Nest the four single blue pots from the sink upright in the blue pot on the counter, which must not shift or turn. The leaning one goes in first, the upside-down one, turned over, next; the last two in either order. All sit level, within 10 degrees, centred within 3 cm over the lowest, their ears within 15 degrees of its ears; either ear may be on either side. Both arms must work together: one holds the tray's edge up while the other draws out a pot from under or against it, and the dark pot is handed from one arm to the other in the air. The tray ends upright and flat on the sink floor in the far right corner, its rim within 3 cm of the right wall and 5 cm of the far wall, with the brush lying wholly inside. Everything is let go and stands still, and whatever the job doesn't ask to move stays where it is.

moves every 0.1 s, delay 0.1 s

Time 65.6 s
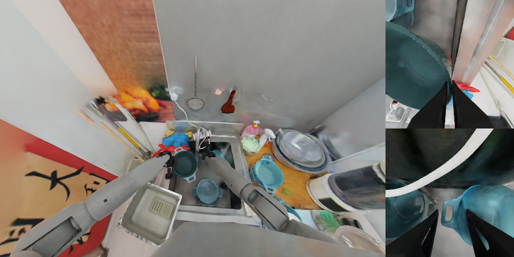C551 R532742363498585552600502501057e576645249 L462692323501597525400502496009e388623231 E500551

R509501495498501496508
R512500495499502495505
R514499495499501494500
R515499494499501494500
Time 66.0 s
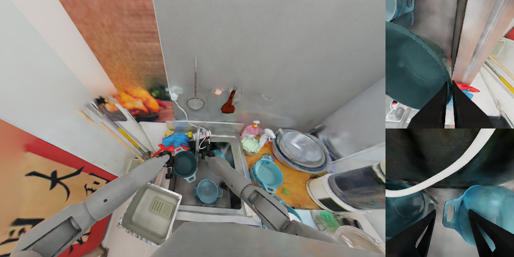C551 R532740363501586552600499500066e577645248 L462692323501597525400502496009e388623231 E500551

R515499495499501493500
R516499494498501493500
R515500493498500492500
R515500493498500492500
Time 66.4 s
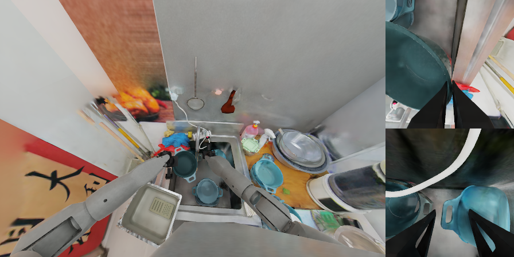C551 R536737363508585552600491500066e578646248 L462692323501597525400502496009e388623231 E500551

R515501493499501491500
R512502493498501492500
R510502492498501493500
R507502493498502494491
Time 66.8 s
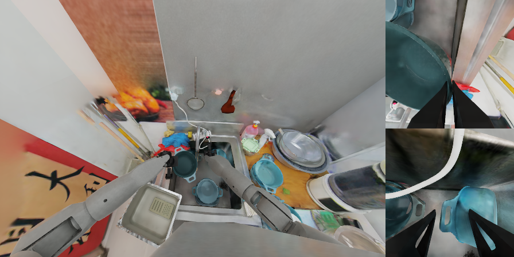C551 R540734363517584552598481499066e579646247 L462692323501597525400502496009e388623231 E500551

R505501494499503495491
R501501494499504497487
R497500495499503497493
R495499496499503498488
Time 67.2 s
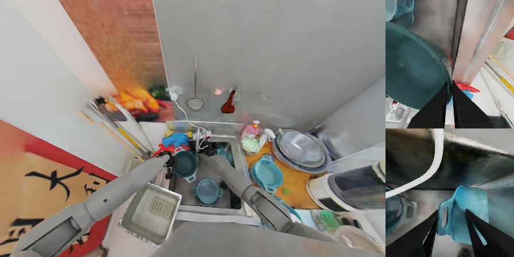C551 R544733363526582551596474494051e578646247 L462692323501597525400502496009e388623231 E500551

R494497498500502498492e485505495
R497495500500502499490e487505493
R499494498500501500494
R501495497500500500491
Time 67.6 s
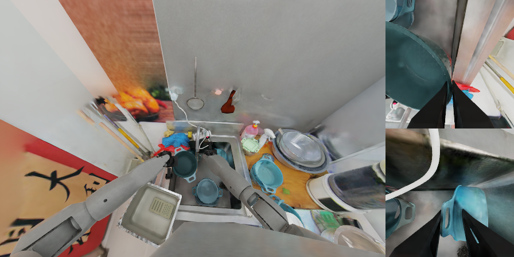C551 R544731362530581550595471491037e575647246 L462692323501597525400502496009e388623231 E500551

R505493499500500500494
R507492499500501500491
R509492499500501500495e499505491
R509494499499500500492e497505490
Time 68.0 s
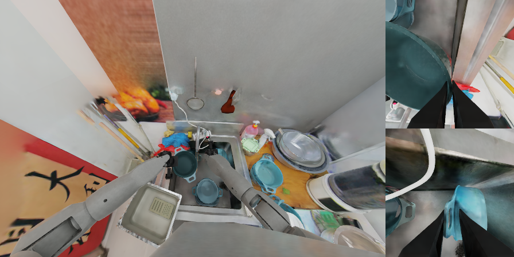C551 R546727363530581551595470490026e576647244 L462692323501597525400502496009e388623231 E500551

R502496497499500501495
R494496495499499503493
R495496496500499503495
R498495498500499503492
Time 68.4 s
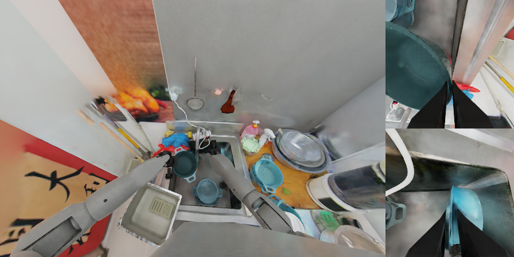C551 R552724362533580550594468489017e577648241 L462692323501597525400502496009e388623231 E500551

R498494500500499503495
R497494500500499503495e496504493
R496494500500499503500e494504492
R491497497500499503500
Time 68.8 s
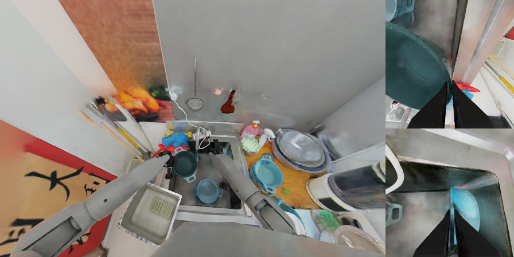C551 R556722363533580550594468489008e579648239 L462692323501597525400502496009e388623231 E500551

R487499497499498503500
R487500498499498502492
R486500500500498503492
R487500500500499503493
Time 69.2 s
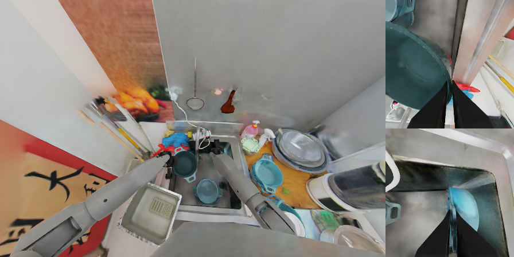C551 R557721362533581549594469489007e579648238 L462692323501597525400502496009e388623231 E500551

R488499500500499502494
R487500500500499502494
R490501500
R493500500
R494500500
R496500501
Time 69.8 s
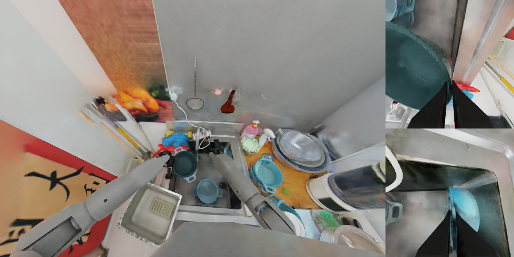C551 R556721361532581549595469490006e578649238 L462692323501597525400502496009e388623231 E500551

R497500501
R498501501
hold
hold
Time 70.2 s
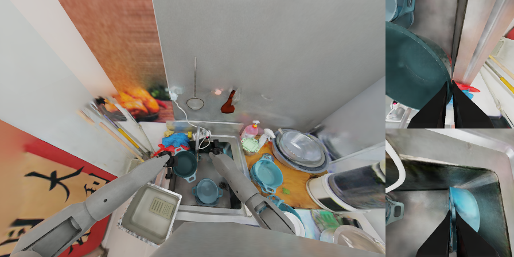C551 R555722361531581549595470490006e579648238 L462692323501597525400502496009e388623231 E500551

hold
Re514498506
Re526494514
R503500503e533490519
R511499505e535488522
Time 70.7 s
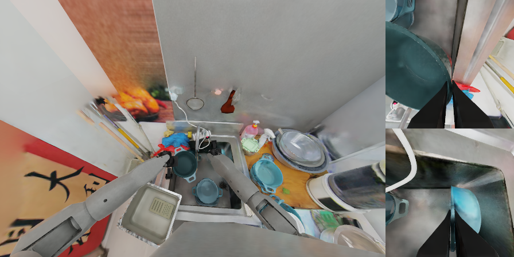C551 R552722360530582549595470491005e582647241 L462692323501597525400502496009e388623231 E500551

R510499504e530489520
R506501499
R502503497
R499504496
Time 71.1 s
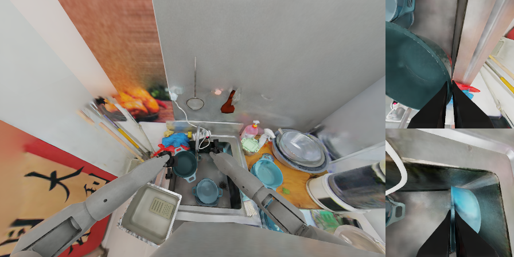C551 R555721362531581550595470490005e590644245 L462692323501597525400502496009e388623231 E500551

R499504497
R501502499
R503501500
R502501500
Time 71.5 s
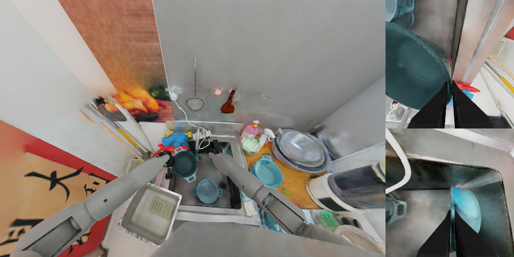C551 R554722361531582549595470491005e591644246 L462692323501597525400502496009e388623231 E500551

R499502499
R498502499
R499502499
hold
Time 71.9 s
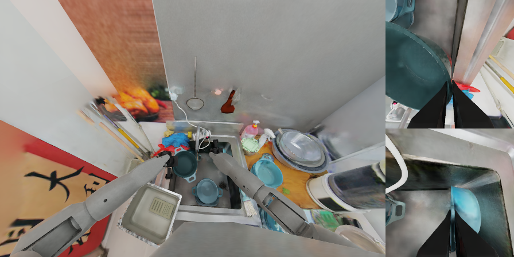C551 R554722361531582549595470490005e591644246 L462692323501597525400502496009e388623231 E500551

hold
R498496499502502502495
R497492498504505504495
R495488496506507507495
R495487494507509508495e487512474
R495490491508510509495e482514469
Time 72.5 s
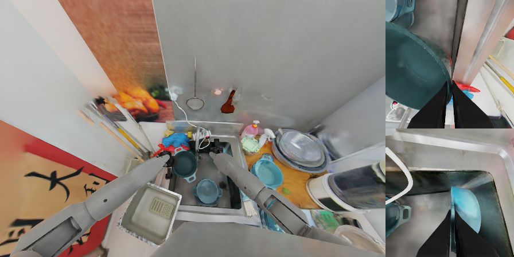C551 R554716362530580552595477481005e591645243 L462692323501597525400502496009e388623231 E500551

R494496487507511510495
R490504483507509511495
R495505485508509511495
R503505488508510510495e480511468
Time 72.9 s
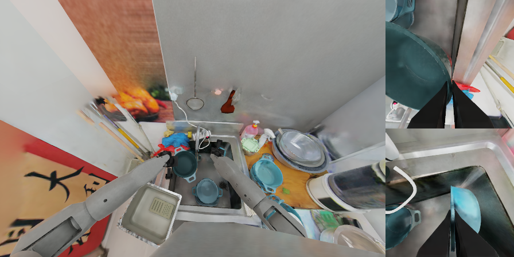C551 R553714358527577557594492465005e586649233 L462692323501597525400502496009e388623231 E500551

R506504489508511509495e475511468
R501506486508512510495
R489509482507509511495
R494506485507509511495
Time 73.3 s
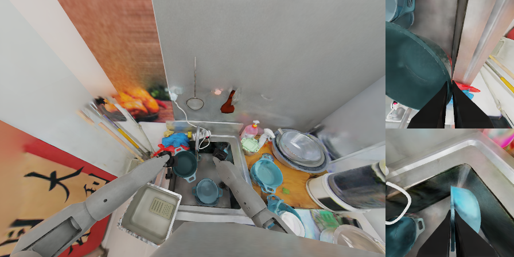C551 R557714355528573562587508451005e580651223 L462692323501597525400502496009e388623231 E500551

R503505487508510510495e476505473
R504504491509511510495e472505475
R501507489508512510495
R488512489508509511495
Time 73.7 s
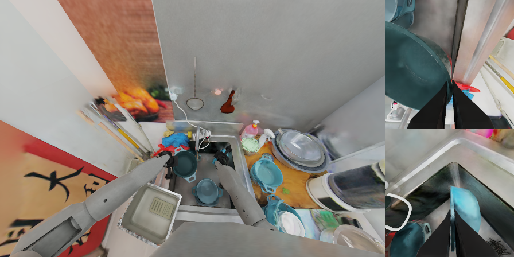C551 R560715352530569566576525440005e573652214 L462692323501597525400502496009e388623231 E500551

R490512493509509511495
R497514495508511510495e476501491
R497515497508511510495e477501494
R495516497508511510495
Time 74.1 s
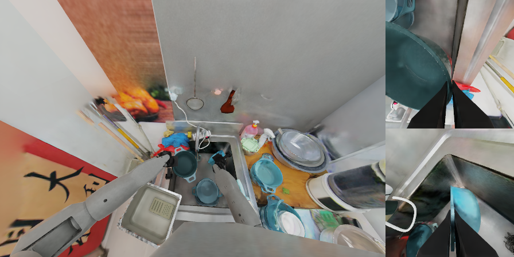C551 R558719349530565570562542434005e566653210 L462692323501597525400502496009e388623231 E500551

R490516497509509510495
R490515497509510510495
R493516497508511510495
R495515497508509509495e495501503
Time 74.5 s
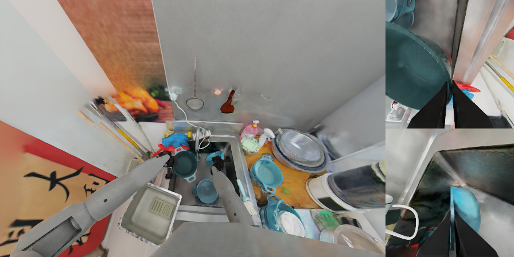C551 R556724349532561573546557432005e559652210 L462692323501597525400502496009e388623231 E500551

R494513498508508508495e501501504
R497511500507505505495
R504510500506504503495
R502507501505501502495
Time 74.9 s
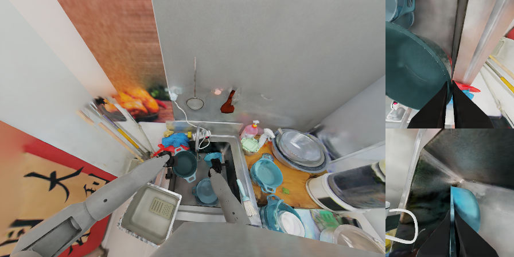C551 R555730346534558574532566432005e557652210 L462692323501597525400502496009e388623231 E500551

R500505501505500502495e510502502
R499504500504499501514e514503501
R501504500503497499500
R503506498501497499512
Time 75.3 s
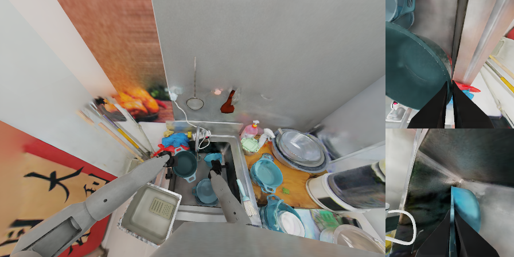C551 R555732346534555576530570436011e559652211 L462692323501597525400502496009e388623231 E500551

R501509493499498500500
R501510491497497499515
R500511489496497499515e514502496
R501513487496497499524e516502496
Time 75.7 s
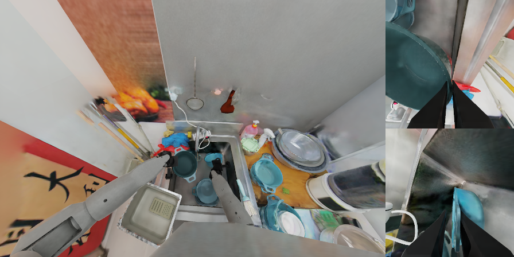C551 R556731346533554578533570437028e561652211 L462692323501597525400502496009e388623231 E500551

R502516486495497499516
R503517485495497499523
R498515485495496499516
R497513485496496499523
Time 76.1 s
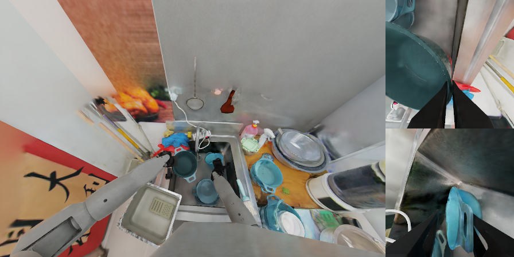C551 R558734343532557576537566435057e566653210 L462692323501597525400502496009e388623231 E500551

R498510487496496498515
R500508487496496497515
R501507485496495497508
R501506483496494497507
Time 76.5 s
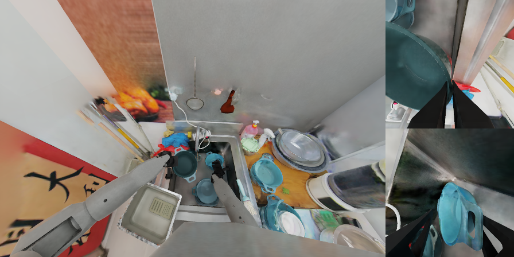C551 R557738338530561573541561432080e568653207 L462692323501597525400502496009e388623231 E500551

R501506482495494497500
R501505486496496498500
R500503489498497498500
R498503490498496498500
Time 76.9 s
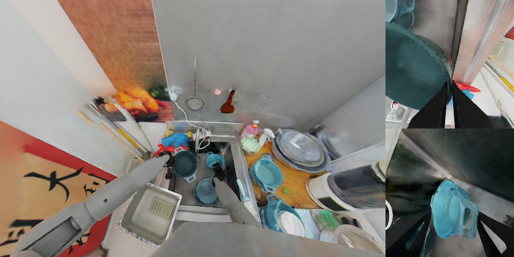C551 R558739333529564571547555431085e572652204 L462692323501597525400502496009e388623231 E500551

R497503490498496498500
R499504490498497498500
R500505489498497499505
R499504490497497499505
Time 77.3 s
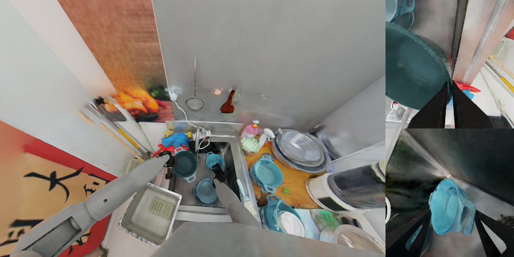C551 R558739330528565571551552432086e574652202 L462692323501597525400502496009e388623231 E500551

R499503491498497499500
R498503494
R498502497
R498503498
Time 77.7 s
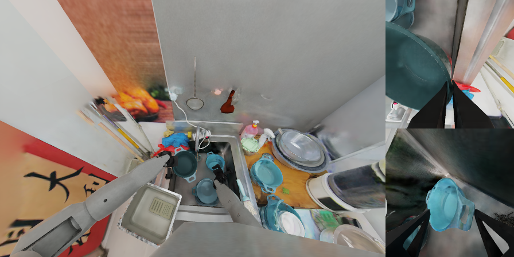C551 R558739328527566570553550432089e576652200 L462692323501597525400502496009e388623231 E500551

R497503498
R497503498
R498503498
R498503498
R499503498
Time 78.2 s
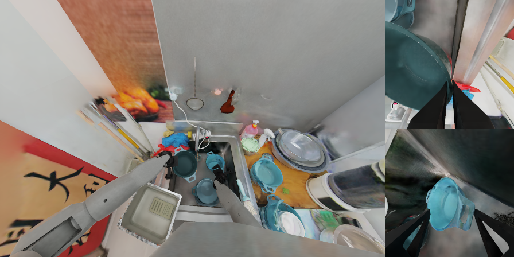C551 R558739328527566570554550432089e576652200 L462692323501597525400502496009e388623231 E500551

R499502499
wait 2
R499500497
R497499495499499499500
R495495494499496497500
